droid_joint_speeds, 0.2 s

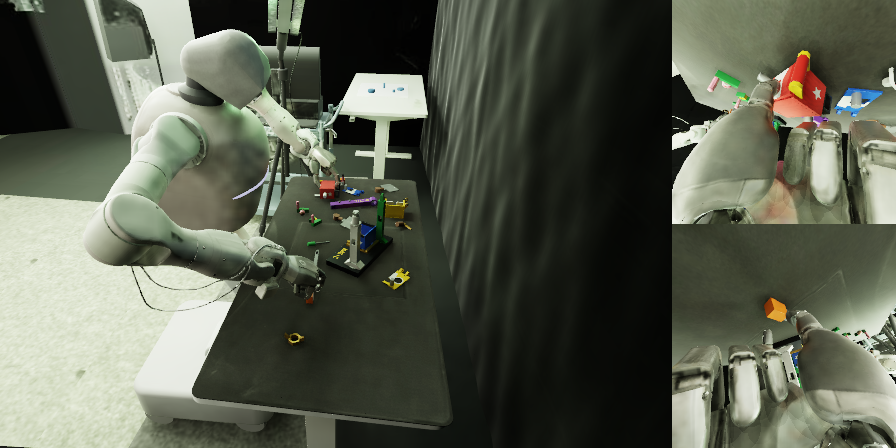R joints 50 -83 4 117 -112 -9 -20, 328 -241 52, 7 24 -97, -100 8 -5, 35, tips -53 -73 197, -51 -116 196, -28 -80 96, -7 -84 89, 10 -90 78. L joints -17 -81 69 87 -98 -26 24, 320 428 48, 14 -34 -93, 99 2 14, 59, tips -50 60 198, -49 132 198, -25 77 97, -6 79 93, 13 85 83. Camera 473 -1095 816, -6 84 -53, 100 7 0

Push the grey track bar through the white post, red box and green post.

[0.00, 0.00, 0.00, 0.00, 0.00, 0.00, 0.00, 0.61, 0.000, 0.000, 0.000, 0.000, 0.000, 0.000, 0.000, 0.000, 0.000, 0.000, 0.000, 0.000, 0.000, 0.000, 0.000, -0.37, -0.55, 0.06, 0.23, 0.47, -0.30, -0.05, 0.83, 0.000, 0.000, 0.000, 0.000, 0.000, 0.000, 0.000, 0.000, 0.000, 0.000, 0.000, 0.000, 0.000, 0.000, 0.000]
